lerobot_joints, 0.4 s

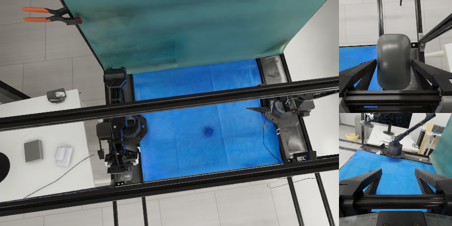R joints 2 -56 69 0 -12 -12, -3 -180 304, -2 100 -3, 98 3 21, 56. L joints -93 -45 45 -1 55 0, -249 479 248, -57 3 -82, 5 100 0, 56. Camera -309 268 1396, 26 -4 -96, -13 -99 0
{"right_j1.pos": 1.7, "right_j2.pos": -55.9, "right_j3.pos": 69.4, "right_j4.pos": 0.3, "right_j5.pos": -11.9, "right_j6.pos": -12.3, "right_grip.pos": 100, "left_j1.pos": -92.8, "left_j2.pos": -44.6, "left_j3.pos": 44.9, "left_j4.pos": -0.5, "left_j5.pos": 54.8, "left_j6.pos": 0.5, "left_grip.pos": 100}

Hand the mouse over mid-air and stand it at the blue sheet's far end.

{"right_j1.pos": 1.3, "right_j2.pos": -50.3, "right_j3.pos": 71.3, "right_j4.pos": -0.3, "right_j5.pos": -19.7, "right_j6.pos": -0.2, "right_grip.pos": 100, "left_j1.pos": -62.3, "left_j2.pos": -42.3, "left_j3.pos": 43.2, "left_j4.pos": -0.5, "left_j5.pos": 55.0, "left_j6.pos": 0.4, "left_grip.pos": 90}
